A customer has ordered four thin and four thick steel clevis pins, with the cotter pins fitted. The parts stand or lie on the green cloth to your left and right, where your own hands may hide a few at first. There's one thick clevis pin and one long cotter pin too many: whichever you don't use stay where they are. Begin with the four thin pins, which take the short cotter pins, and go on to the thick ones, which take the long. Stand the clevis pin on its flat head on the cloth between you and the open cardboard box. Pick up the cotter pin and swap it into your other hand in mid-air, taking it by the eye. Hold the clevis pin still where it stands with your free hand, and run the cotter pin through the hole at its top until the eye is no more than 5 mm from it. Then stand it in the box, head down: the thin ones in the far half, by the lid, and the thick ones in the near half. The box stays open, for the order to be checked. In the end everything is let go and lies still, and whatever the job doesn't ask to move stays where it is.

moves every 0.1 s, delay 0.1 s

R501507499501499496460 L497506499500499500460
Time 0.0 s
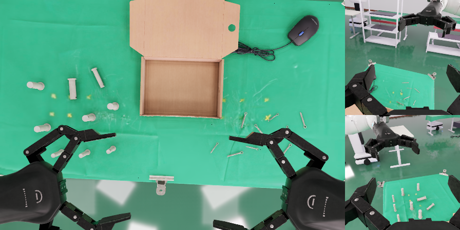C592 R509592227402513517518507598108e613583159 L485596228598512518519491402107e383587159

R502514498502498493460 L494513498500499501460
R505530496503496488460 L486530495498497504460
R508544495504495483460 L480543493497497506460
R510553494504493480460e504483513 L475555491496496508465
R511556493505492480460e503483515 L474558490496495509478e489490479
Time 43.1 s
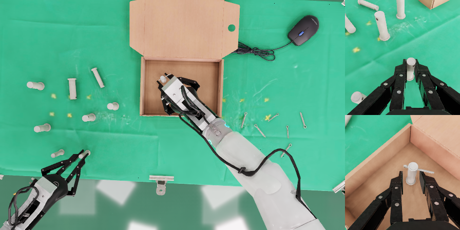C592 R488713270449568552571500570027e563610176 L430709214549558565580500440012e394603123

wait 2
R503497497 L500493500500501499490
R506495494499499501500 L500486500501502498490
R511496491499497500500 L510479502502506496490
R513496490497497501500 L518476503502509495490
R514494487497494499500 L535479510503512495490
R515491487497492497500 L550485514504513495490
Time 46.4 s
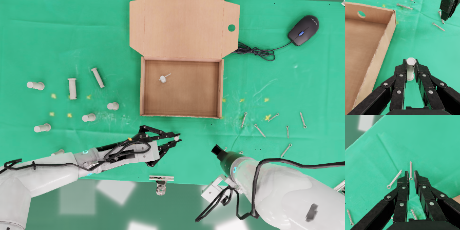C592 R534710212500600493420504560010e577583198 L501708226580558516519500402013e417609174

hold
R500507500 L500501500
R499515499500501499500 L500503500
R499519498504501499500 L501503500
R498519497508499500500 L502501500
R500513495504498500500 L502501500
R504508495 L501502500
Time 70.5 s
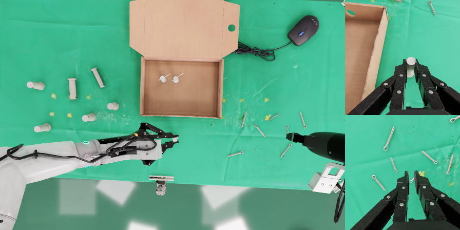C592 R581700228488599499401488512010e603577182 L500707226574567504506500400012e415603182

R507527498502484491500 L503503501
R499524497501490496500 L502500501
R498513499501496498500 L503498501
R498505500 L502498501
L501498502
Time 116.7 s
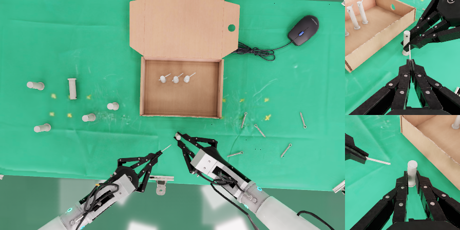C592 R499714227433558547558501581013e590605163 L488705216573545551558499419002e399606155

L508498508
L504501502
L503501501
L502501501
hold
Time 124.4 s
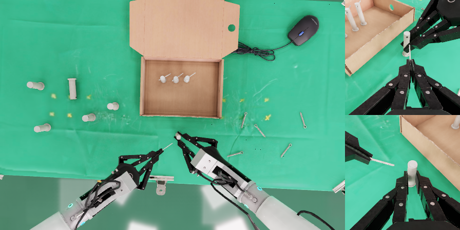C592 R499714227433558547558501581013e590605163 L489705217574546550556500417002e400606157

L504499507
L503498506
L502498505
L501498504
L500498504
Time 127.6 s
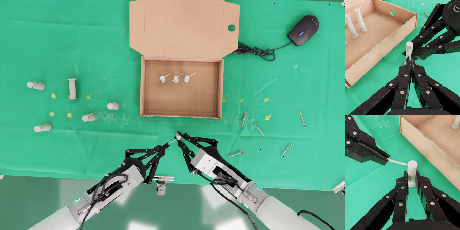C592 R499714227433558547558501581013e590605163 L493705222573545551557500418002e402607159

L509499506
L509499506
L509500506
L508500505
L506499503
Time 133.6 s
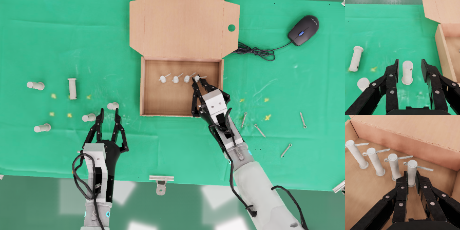C592 R513713271465557574591501542013e572614162 L451698247499547588600501500036e417618130

R503495506
R502495506
R502495506
R502495506
R502496505
R501496504
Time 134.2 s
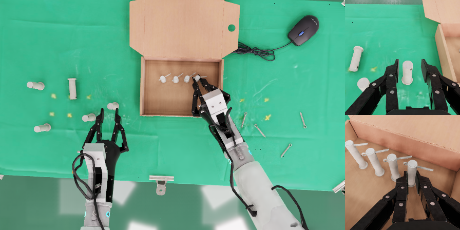C592 R513713271465557574591501542013e572614162 L451698247499547588600501500036e417618130

R500496503
R500497502
hold
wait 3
R499501500 L500495498503500501500
R499503500500499499490 L500489496505500502500
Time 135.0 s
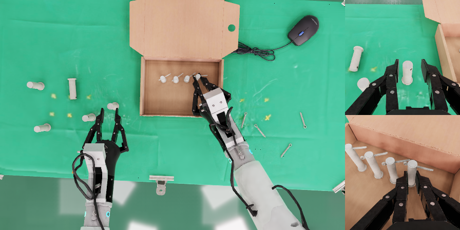C592 R514712272466557575591501541013e572614163 L451698247499546589600501500036e417618130

R498503500 L501494495503500501500
R497501501 L501499497
R497501500 L500506501497499499500
R498502500 L500511503495500499500
R498502499500500500514 L500506504
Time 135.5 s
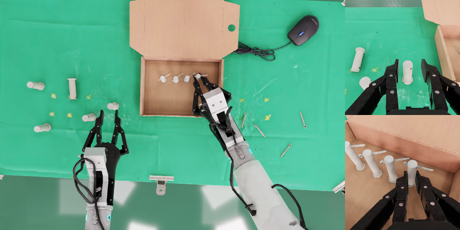C592 R514713272466557575591500542013e572614163 L451698246499546589600502500036e418618128

R498501499500500500512 L498500504
R498501498500500501510 L499499502
R499502498 L499499502
R499501499 L499499501
R499498502 L499499501
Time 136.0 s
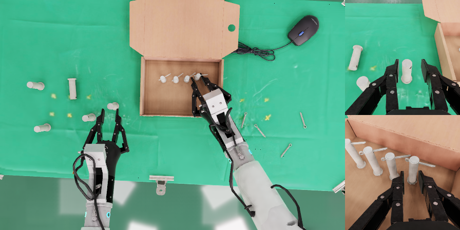C592 R514714272465557575591500542024e572614164 L451699247500547588600501500036e417618129

hold
hold
hold
R502498495
R504497491500499500500
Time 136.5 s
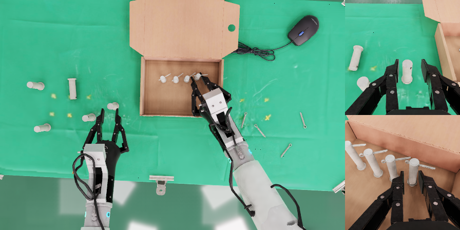C592 R513713272465556575591500542024e572613164 L451699247499547588600501500036e417618130

R508499485496498501500
R511500482494496501500
R514497481491492501500
R516496479488488499500 Le499500507
R523481477488483495500 Le499500507
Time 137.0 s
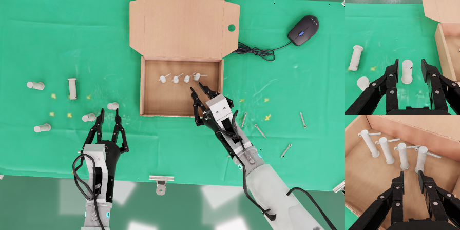C592 R513711263456563564586507551024e584608163 L451699247499547588600501500036e417618130

R526470471489479493500
R531469470492476489500
R529469471494475487500 L501501499
R530478462494468481488
R533487454493462477488
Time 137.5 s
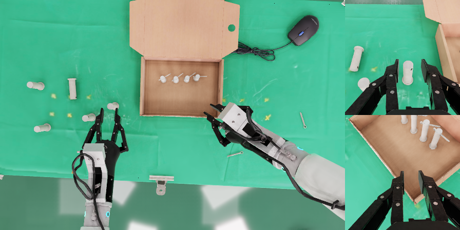C592 R523700244448580530557506582022e602588174 L451698247499547588600501500036e416618131

R533492452492462476491
R529493451491464476500
R524499453492468479500
R521505456492472481500
R515519469496477484500
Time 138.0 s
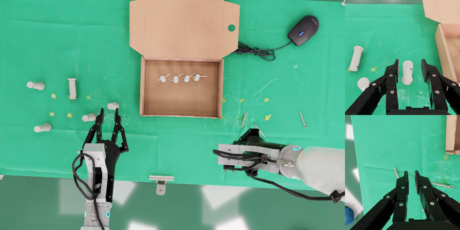C592 R540699217479597491500509600012e595574192 L451698247499547588600501500036e416618131

R506528483501479486500 Le499500506
R500526492504484490500 Le499500507
R496521493505489493500 L499499501
R497512497503495496500
R497505496
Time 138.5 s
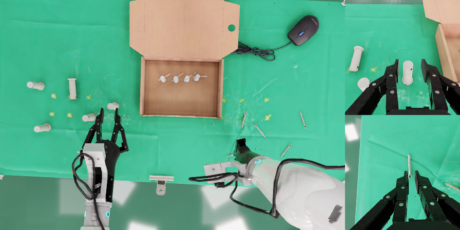C592 R544709212502600493476507597012e582578199 L451698247499547588600501500036e416618132

hold
R502501498
R502501498
R502501498
R502501498
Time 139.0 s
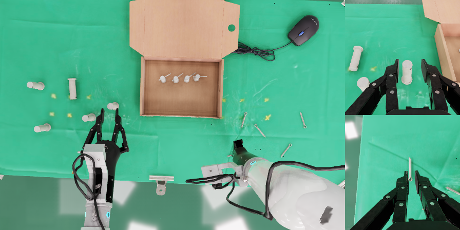C592 R543710212503600493474507596012e581579199 L451698247499547588600501500036e416618133

R501500499
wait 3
L498506503499500501500
L497512505498501502500
L499519509494501500500
L501525511490501498500
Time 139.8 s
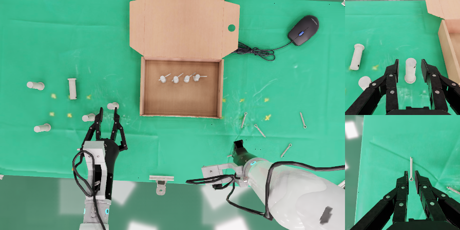C592 R543710211503600493474508596012e581579199 L450703248499550587600503500036e415618134

L500516511492500498500
L500507509495500499500
L502502505498500499485
L501499504500500499485
L501500501500500500468
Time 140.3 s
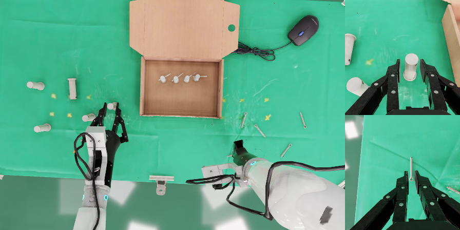C592 R543710211503600493474508596012e581579199 L450709251501559581600500499028e414617140

L500500501500500500475
L500500501500500500482
L500500501500500500482
L500500500500500500482
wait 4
L501494500503501500490
L501488500505502499490
L500484499507505500490
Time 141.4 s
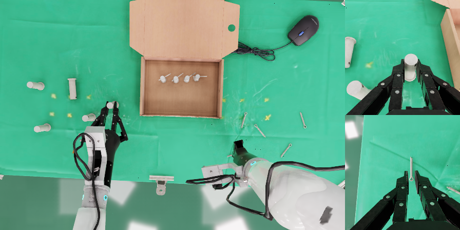C592 R543710211503600493474508596012e581579199 L451707252502556583600500498018e413617140

L498482499508506502490
L499479497509508504490
L503475495510510504490
L508475492510513504490
L514477489509515503490
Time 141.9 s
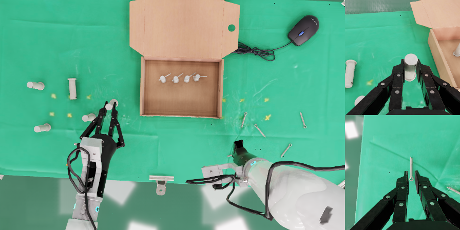C592 R543710211503600493474508596012e581579199 L453696251512542590599503485018e408614137

L527483484507520501490
L536487481507524500490
L546491477505532500490
L555494475503539499490
L555493479502540502490
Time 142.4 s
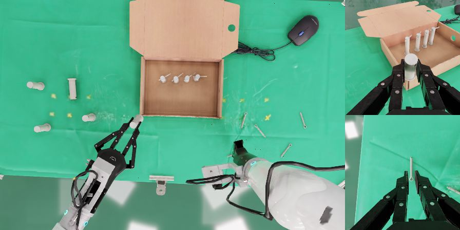C592 R543710211503600493474508596012e581579199 L474692237553535578583500444018e399608145

L554490485502539504490
L550498489500534506490
L544510493500529509490
L530517500499522510490
L518523503499517511490
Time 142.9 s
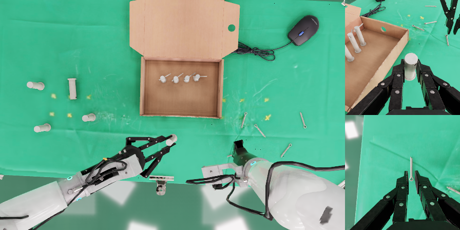C592 R543710211503600493474508596012e581579199 L497698226583545533536500407018e403600174

L509521505499513511490
L508517503497510509490
L507510504499506505490
L506505504501503501490
L505501498
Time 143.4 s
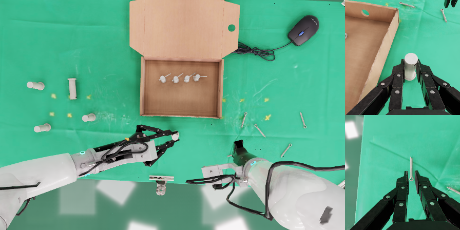C592 R543710211503600493474508596012e581579199 L499707228579559517520501402018e414598186

L503502494
L503500494
L502500496
L502500497
L502500497
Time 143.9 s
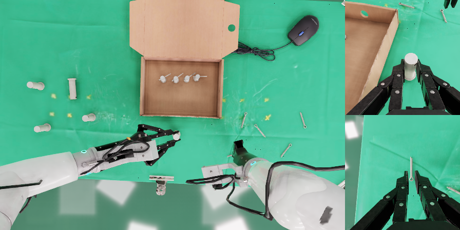C592 R543710211503600493474508596012e581579199 L500708227579559517520501402018e416599186

L501500497
hold
hold
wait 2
R501508500501500495500 L500501500
R501515500502501490500 L500502500
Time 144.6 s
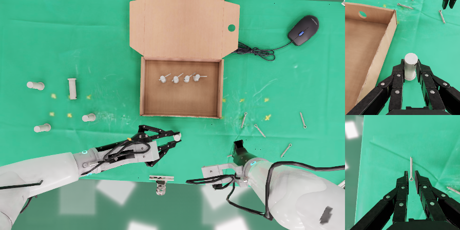C592 R544710211504600493475508597012e581579198 L501708227579559516519501402018e416599186

R495519498504499500500 L500503500
R491520498506497512500 L501502499
R505514497504500508500 L502501499
R510508497 L502501500
R499504500 L501501501500500500515
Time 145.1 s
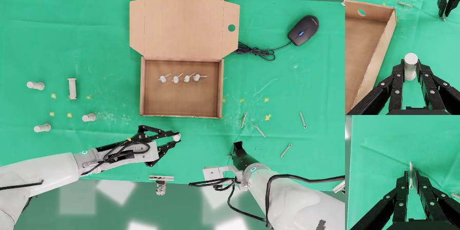C592 R544718211501600500475500597012e583584194 L500709227579559516519501402019e417601185

R499503500 L501500500500500500515
R498503500 L501500500500500500513
R498503500 L499501502
R498502500500499500488 L498501503
R498502500500499500488
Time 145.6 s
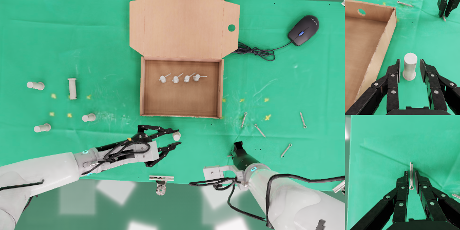C592 R544718211501600500475500597008e584584194 L500709227579559516519501402032e417601185

R498502500500499500495
R498502499
R498502499
R498502500
R498502500
R498502499
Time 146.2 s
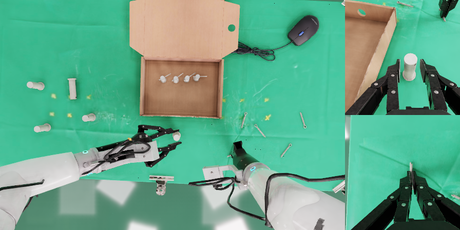C592 R544719211501600500474500597003e583584194 L501709227579559516519501402032e417601185

R498502499
R498502499
R498502500
R498502500
R498502499e501504497
R498502499e501504496
R499502499
R498502499
R498502499
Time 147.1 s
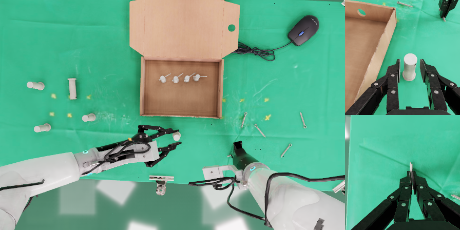C592 R544719211501600500474501597003e583584194 L501709227579559516519501402032e417601185

R498502499
R498502499
R498495499498501501498 L495493499501499498500
R498488499495502502498 L491487499501499497500
R492476505494513503498 L481480498497489491500
R485468511494523504498 L477473497494480486500
R475470513493532506498 L479480486486470482500
R472475514492540507498 L483487483480463480500
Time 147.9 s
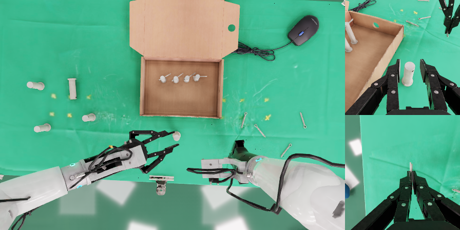C592 R539709211494599490498510599003e584580196 L498697227584545530538491408032e408602176

R471480512491543508498 L489496477475461479500
R474484510489544509498 L493501472473462478500
R477487509488544511498 L498503470474466480485
R478490507487544512498 L503503469475471481485
R479491506486544514498 L505502475481478486490
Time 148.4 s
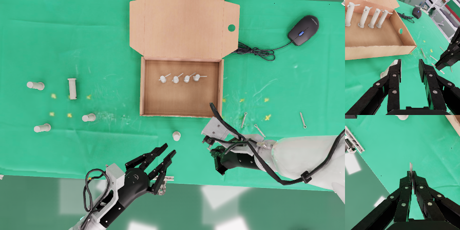C592 R523699216467593485565534568003e588580194 L495692219567534566570441459024e401609149

R478490506486544515498 L504502482486484491500
R477490507486545516498 L502502490492491495500
R474490507487544517498e526521453 L501503494497498498500
R474493506489537514498e518520457 L499502499
R474498503492528511498
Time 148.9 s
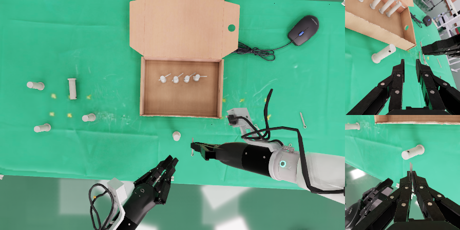C592 R508692222436577504577564494003e599587178 L497692214558537572567428484019e403611138

R480504502497517507498
R487509500499510503498
R495508499499505501498
R497503499
hold
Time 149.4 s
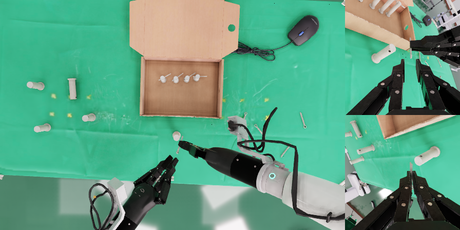C592 R501694223432572516567569473003e601593169 L497692214558537572567428483019e403611138

R498499500
hold
hold
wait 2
L504500504501500500493
L508501508502501500493
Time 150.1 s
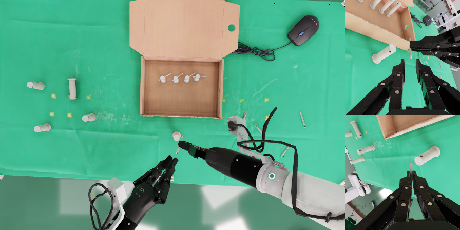C592 R501694223432572516567569473003e601593169 L497692214558537572567428483018e403611138

L511501509501501500495
L510501508
L506501505
L503501503
L501501501500499499488
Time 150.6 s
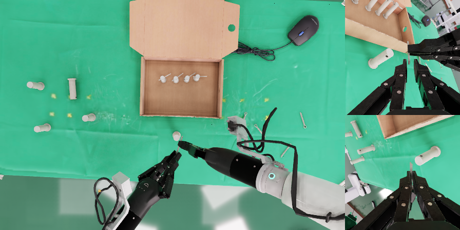C592 R501693223432572516567569473003e601593169 L500693217559537572568429481012e405613140

L501500500500499499488
L502500499500500500495
L502500499
L501500499
hold
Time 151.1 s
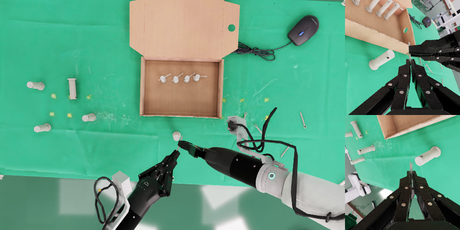C592 R501693223432571516567570473003e601593169 L500693218558536573568429481003e406613140

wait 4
R500500500500500500514
R500500500500500500510
R500500501500500500506
hold
hold
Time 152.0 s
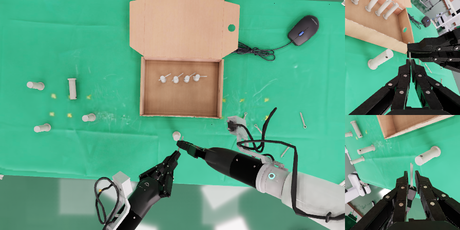C592 R501694223432572516567569473012e601593169 L500693218558536573567429481003e406613140

hold
R505495499500499501500
R509490498500499502500
R516492498504495501500
R519497496509490499500
R515511497517483496500 L497502498503502504498
R509523499524478493500 L494504496506504508498
